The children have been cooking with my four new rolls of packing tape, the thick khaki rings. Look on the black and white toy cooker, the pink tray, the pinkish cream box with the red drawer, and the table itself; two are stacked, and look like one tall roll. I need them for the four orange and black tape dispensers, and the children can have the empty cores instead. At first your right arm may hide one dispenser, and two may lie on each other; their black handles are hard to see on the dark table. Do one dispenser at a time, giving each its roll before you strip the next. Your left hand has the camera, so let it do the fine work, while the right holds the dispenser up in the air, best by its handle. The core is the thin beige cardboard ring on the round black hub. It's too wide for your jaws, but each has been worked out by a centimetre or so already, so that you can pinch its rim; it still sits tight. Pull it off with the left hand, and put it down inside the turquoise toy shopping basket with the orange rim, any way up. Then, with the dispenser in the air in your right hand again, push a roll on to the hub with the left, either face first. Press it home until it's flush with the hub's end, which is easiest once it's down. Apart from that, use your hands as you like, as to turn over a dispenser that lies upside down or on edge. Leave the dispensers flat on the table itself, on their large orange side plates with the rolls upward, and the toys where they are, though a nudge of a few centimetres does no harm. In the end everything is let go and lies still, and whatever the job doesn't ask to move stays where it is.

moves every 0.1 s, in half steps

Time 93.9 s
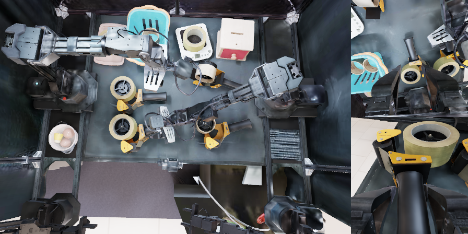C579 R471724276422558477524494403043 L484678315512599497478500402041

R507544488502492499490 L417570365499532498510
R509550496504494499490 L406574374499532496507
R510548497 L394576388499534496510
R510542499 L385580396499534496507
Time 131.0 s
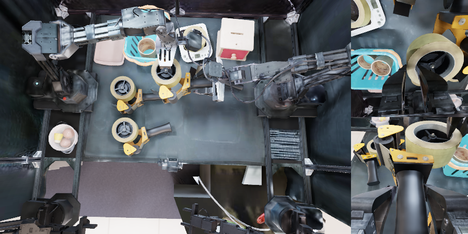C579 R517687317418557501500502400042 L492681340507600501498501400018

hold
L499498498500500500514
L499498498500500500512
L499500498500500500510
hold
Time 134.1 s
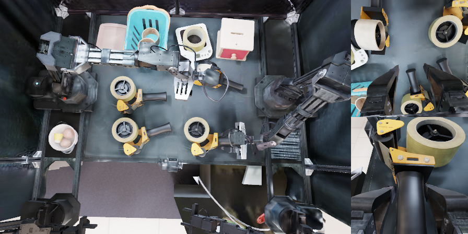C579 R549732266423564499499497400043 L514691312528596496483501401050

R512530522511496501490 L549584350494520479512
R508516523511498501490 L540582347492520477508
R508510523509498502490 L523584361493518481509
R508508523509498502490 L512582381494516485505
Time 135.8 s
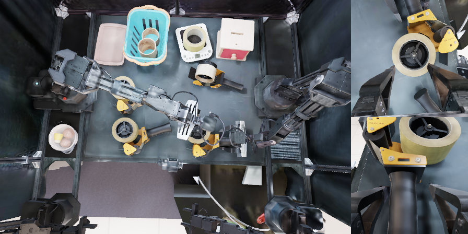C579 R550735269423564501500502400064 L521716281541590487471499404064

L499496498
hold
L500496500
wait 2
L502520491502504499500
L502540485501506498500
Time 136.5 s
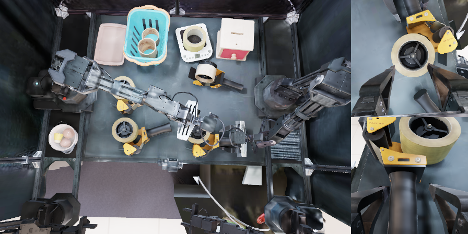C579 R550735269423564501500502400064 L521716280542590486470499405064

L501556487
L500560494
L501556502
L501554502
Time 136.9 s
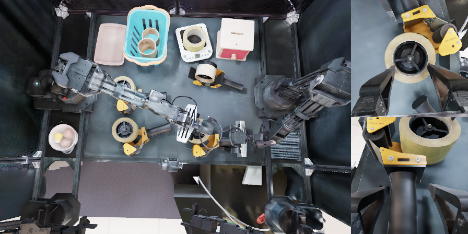C579 R550735269423564501500501400064 L522723279543589485469499405064

L501538502
L499526502
L497522503
L497520503
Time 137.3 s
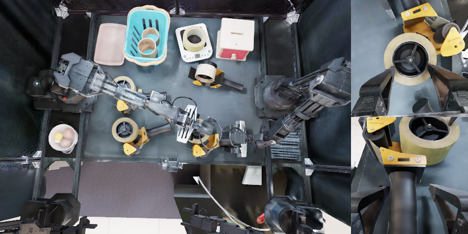C579 R550735269423564501500501400064 L522725279543589485469499405064

L499520502
L497514503
L497512503
L497514503
L497512503
L499512504
L499510504
L499510502
L497512503
L497512503
L497514503
L497514503
L497512503
L497512503
R500468492 L497480503
R498436484 L497446505
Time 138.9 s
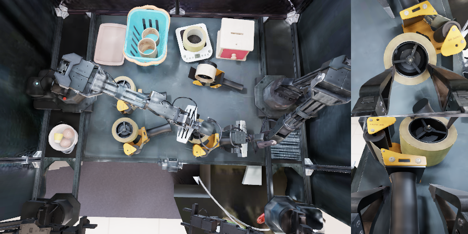C579 R551732269423564501500503400064 L521725279541590486469500405064

R489408513506510498500 L496406530500496500500
R483398544510518499500 L499364552498492492500
R482420602519532495500 L494340588494488487492
R485446645524542489500 L488336617494484485492
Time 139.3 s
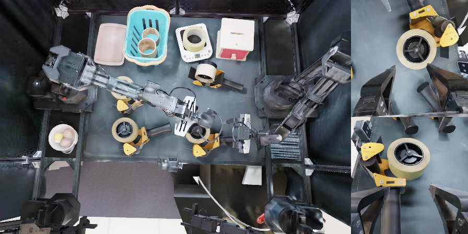C579 R549718275424564511494510401064 L519712284540591487470500405061

R503466669528546482500 L471350632494480485489
R522476676529544476500 L456360630494480487493
R553486668526542466500 L442368623494482487490
R572492663524542458500 L430374618494482487493
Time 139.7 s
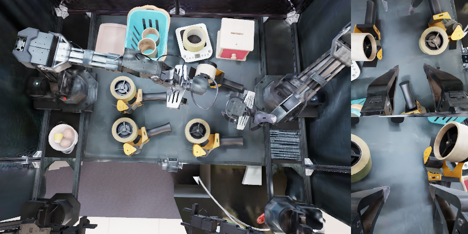C579 R553712308443569543471532410064 L511688308548587490480499402047

R574512638518536458500 L419382615496482486490
R566528615511530462500 L407386610496482486493
R530542575504518476500 L397394602498482486489
R502548545501508487500 L387400596498482486492
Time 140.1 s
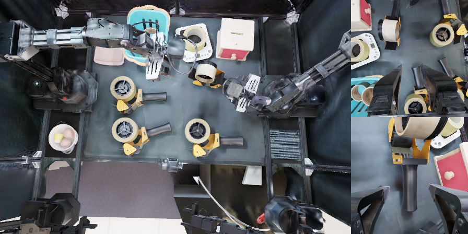C579 R562716326464575555465543417064 L495670327555583494490500401034

R491536521 L383414581500482485490
R494520510 L386428570499482488493
R497508505 L411450548499486490493
R497506503 L433464534500490492500
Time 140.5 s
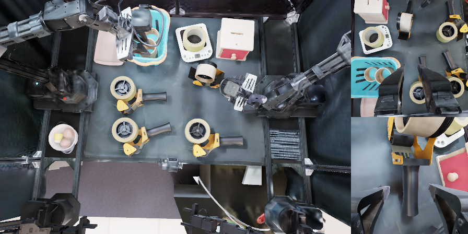C579 R561719327464576554466544417064 L478658338561579499498501400025

R499506502 L465484516
R499506504 L486494508
R499504502 L499500504
hold
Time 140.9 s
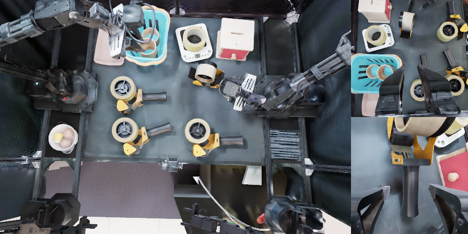C579 R561719328465576555466544417064 L474656339562578500499501400024

L499500504
L500500506
L501500504
hold
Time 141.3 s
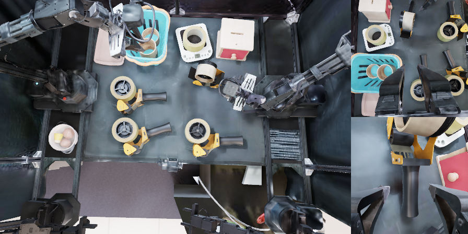C579 R561720328465576555466544417064 L474656339562578500500500400024

hold
hold
R495510505510504499496
R490518511520510497500
R483528515529510492493
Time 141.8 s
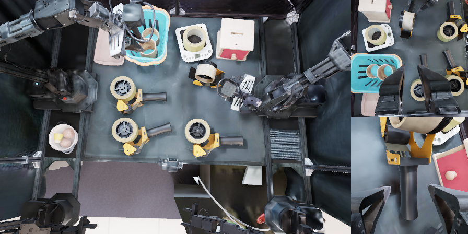C579 R561722330470572562462551423061 L474656339562578500500500400024

R479528514531508492495
R478530520531506492500
R480530526531506492500
R482528532524504496500
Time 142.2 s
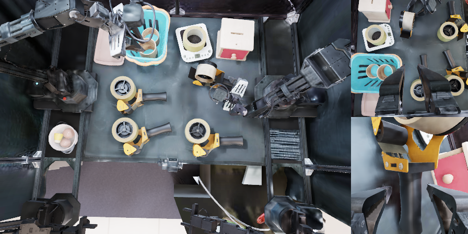C579 R558729334477561576462566435057 L474657339562579500500500400024

R483524538518504497500
R488514526510502499500
R494506510
R496500499
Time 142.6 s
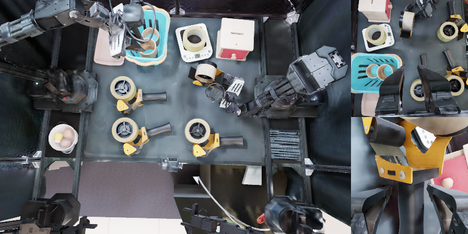C579 R557732338479556580462571440057 L474657339562579500500500400024

R497498497
R495496497499500502474
R498496499498500501474
R498496499498500501485
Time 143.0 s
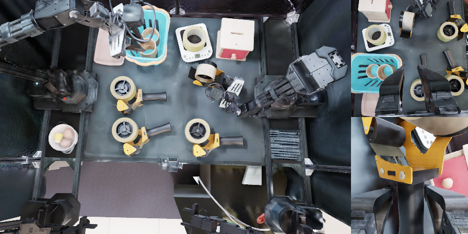C579 R557731338479556580462571440041 L474657339562579500500500400024

R497496497499500502492
R497498497498500501492
R498498499500500500492
R498498499
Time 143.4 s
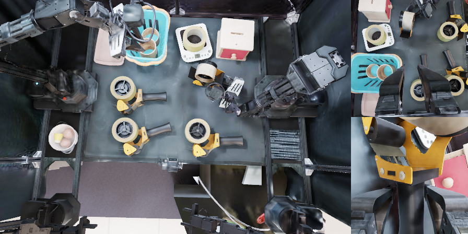C579 R556731338479557580462570440041 L474657339562579500500500400024

hold
hold
hold
R497488495484496502490
R497480490468494504490
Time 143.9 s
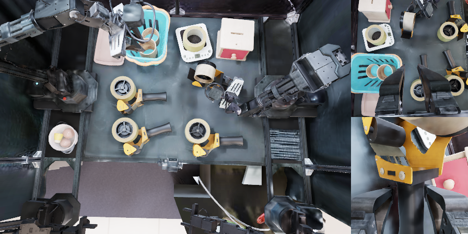C579 R556731337478559578463569438041 L474657339562579500500500400024

R499474490446496508490
R507476494434496509490
R506486492428498511490
R505496488431498512490
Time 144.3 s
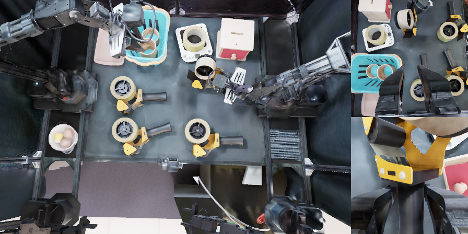C579 R555725335470583547466536413041 L474657339562579500500500400024

R502504485439500510490
R498504484445500510490
R496508486453500508490
R495506489457504509490
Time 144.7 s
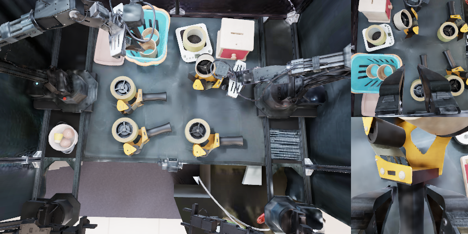C579 R555725333466592521469510405041 L474657339562578500500500400024

R495510489459504509490
R493506489461504510490
R493510489458506507490
R495512489456506505490
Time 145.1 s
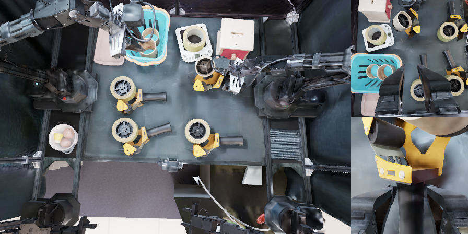C579 R555726332462593497473486405041 L474657339562578500500500400024

R494514487448506506490
R491514488440504508490
R485514490432504510490
R481516491426504511490
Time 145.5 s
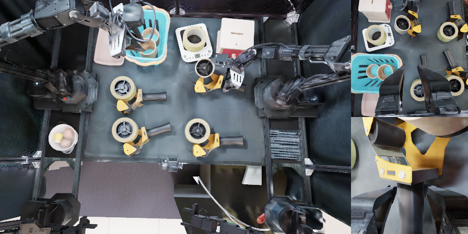C579 R556730329461585465477454414041 L474657339562578500500500400024

R483514490440504510490
R484510494455504508490
R489506499474504505490
R492502500486504504490
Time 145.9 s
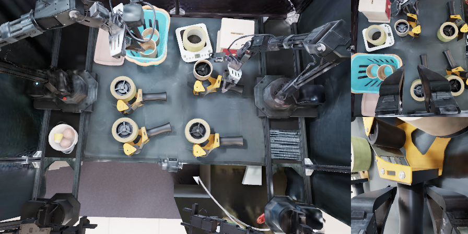C579 R555732328459573446479435427041 L474657339562578500500500400024

R493500504495504503490
R495500503
R495502503496504501521
R493500504496504501521
